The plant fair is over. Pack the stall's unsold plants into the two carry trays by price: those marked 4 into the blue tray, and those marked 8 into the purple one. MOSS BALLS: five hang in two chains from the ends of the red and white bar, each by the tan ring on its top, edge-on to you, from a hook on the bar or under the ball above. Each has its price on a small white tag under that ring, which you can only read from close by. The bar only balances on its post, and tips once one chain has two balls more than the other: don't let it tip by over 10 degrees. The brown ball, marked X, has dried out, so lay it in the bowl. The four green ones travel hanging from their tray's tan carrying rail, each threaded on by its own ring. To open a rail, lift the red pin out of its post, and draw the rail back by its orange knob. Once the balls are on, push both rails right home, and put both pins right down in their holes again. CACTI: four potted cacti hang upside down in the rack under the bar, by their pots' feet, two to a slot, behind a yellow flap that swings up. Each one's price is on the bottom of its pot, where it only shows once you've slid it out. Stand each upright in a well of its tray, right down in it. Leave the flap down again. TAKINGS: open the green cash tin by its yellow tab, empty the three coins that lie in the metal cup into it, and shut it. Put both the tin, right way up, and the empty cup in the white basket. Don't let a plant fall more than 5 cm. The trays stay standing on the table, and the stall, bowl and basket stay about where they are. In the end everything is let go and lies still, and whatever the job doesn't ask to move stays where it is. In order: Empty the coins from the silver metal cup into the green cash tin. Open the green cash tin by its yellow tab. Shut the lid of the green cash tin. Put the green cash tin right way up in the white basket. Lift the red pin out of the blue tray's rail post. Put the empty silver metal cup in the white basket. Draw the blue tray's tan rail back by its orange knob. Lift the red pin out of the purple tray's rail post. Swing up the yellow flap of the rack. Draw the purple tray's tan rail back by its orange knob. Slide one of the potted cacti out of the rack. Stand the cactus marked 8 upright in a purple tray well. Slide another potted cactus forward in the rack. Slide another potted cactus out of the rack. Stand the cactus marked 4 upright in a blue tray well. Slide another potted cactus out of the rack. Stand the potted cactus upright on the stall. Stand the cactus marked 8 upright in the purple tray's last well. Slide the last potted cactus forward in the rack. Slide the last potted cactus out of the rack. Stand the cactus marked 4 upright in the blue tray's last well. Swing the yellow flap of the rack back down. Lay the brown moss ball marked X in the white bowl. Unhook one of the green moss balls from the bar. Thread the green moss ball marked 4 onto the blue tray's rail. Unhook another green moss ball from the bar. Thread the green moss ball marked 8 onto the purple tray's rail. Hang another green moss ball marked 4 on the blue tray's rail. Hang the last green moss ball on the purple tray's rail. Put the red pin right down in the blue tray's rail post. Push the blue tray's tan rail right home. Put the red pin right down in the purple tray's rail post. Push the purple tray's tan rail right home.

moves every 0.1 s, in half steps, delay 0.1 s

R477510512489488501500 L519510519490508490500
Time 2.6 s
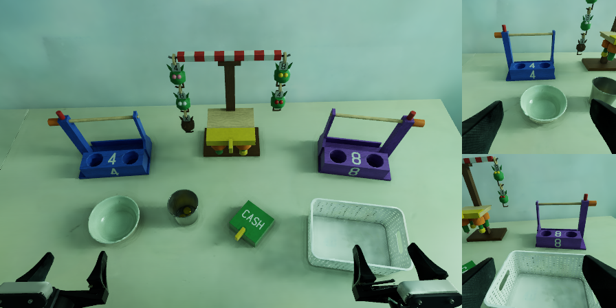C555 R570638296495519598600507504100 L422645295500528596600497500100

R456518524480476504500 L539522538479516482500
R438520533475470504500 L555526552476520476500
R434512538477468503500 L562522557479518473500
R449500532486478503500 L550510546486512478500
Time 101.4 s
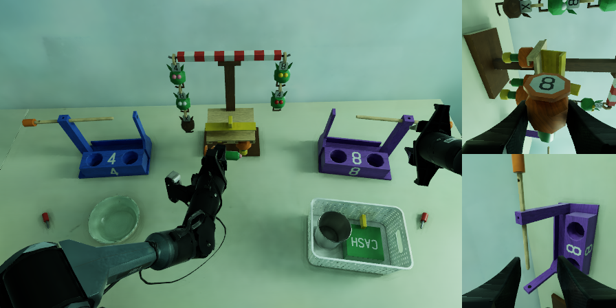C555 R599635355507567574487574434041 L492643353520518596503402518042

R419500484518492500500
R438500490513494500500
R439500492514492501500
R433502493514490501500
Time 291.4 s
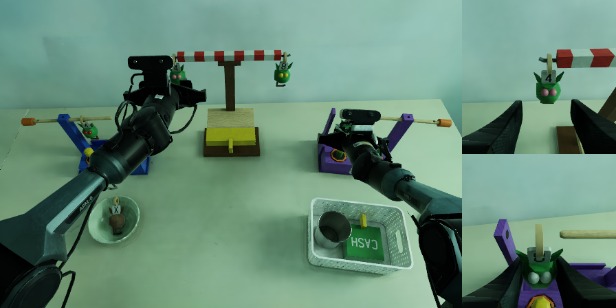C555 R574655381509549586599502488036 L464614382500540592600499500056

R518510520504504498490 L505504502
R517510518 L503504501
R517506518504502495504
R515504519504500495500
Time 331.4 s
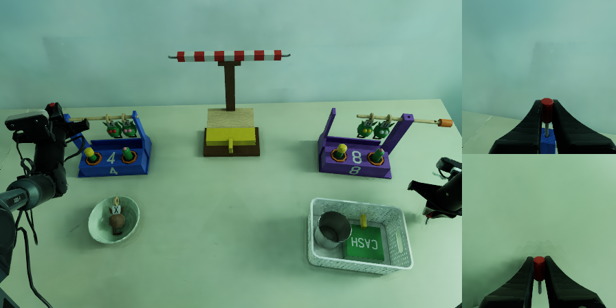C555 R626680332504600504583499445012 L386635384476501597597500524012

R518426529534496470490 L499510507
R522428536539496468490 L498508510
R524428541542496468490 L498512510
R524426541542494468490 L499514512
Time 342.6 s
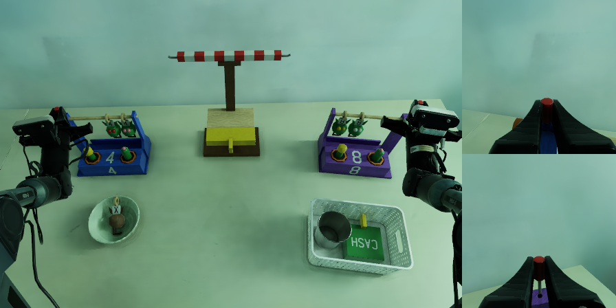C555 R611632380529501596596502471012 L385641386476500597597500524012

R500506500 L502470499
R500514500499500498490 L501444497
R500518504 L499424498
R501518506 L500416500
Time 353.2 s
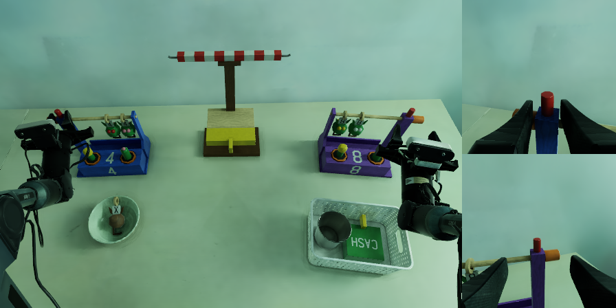C555 R607639365529501596596501471071 L385645385476502597597500524032

L512492446
L509486450505500502540
L510484456505500502540
L508486460505500502524
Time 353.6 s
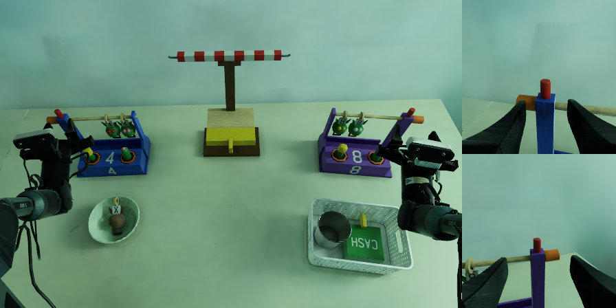C555 R607639365529501596596501471071 L387645378476504597597500524058

L503486471505498502505
L502488474
L503488476
L505488475
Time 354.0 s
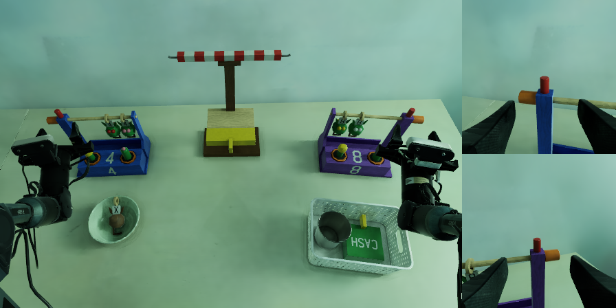C555 R607639365529501596596501471071 L388644374476503597597499524072

L503488476
L503488476
L503490476
L500490479
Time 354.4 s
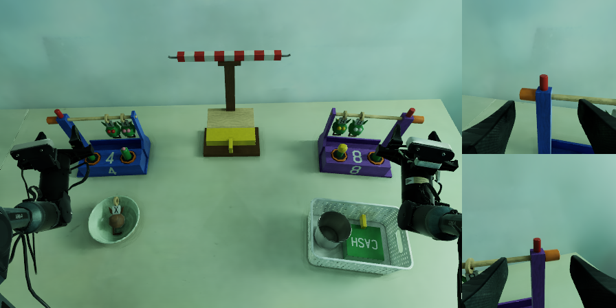C555 R607639365529501596596501471071 L389644371476503597597499524072

L500490487
L499490489
L498490492
L498490492
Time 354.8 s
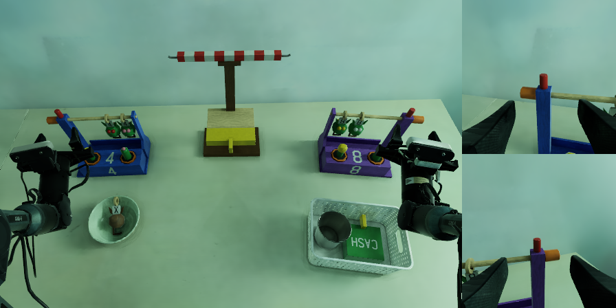C555 R607639365529501596596501471071 L389644369476503597597499524072

L498490492
L497492495
L498496496
L496500497
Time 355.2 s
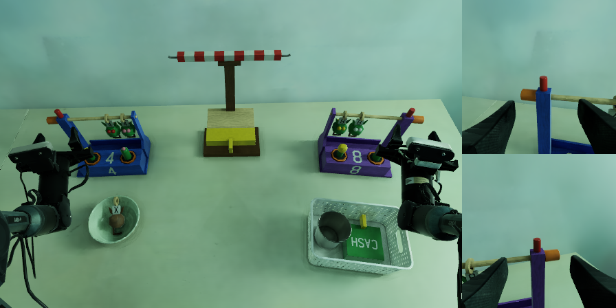C555 R607639365529501596596501471071 L390643369476501597597500524072

hold
hold
hold
hold
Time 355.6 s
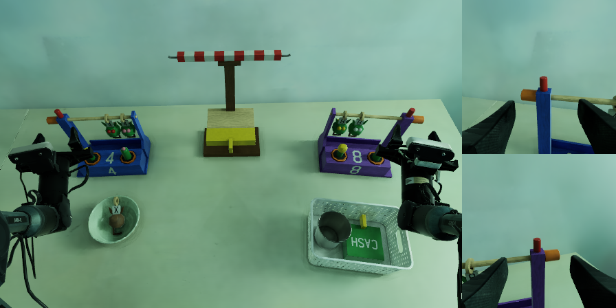C555 R607639365529501596596501471071 L390642369476501597597500524072

hold
hold
hold
hold
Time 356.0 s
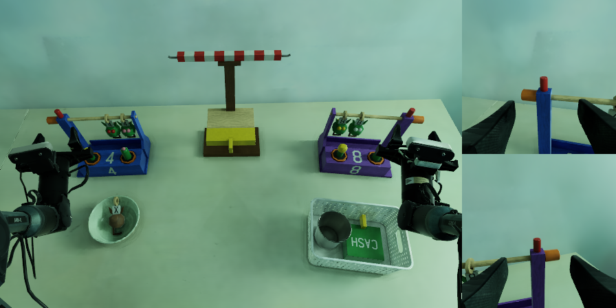C555 R607639365529501596596501471071 L389642369476501597597500524072

hold
hold
hold
hold
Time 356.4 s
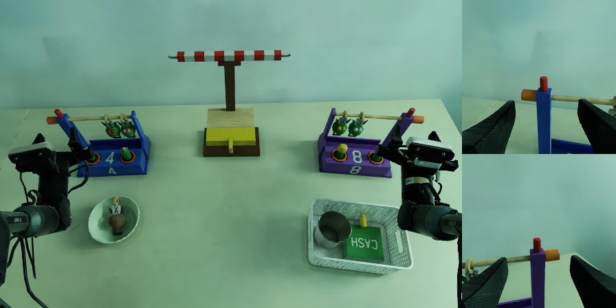C555 R607639365529501596596501471071 L389642369476501597597500524072

hold
hold
hold
hold
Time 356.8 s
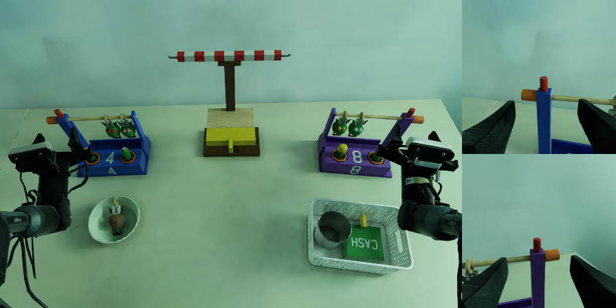C555 R607639365529501596596501471071 L389642369476501597597500524072

done
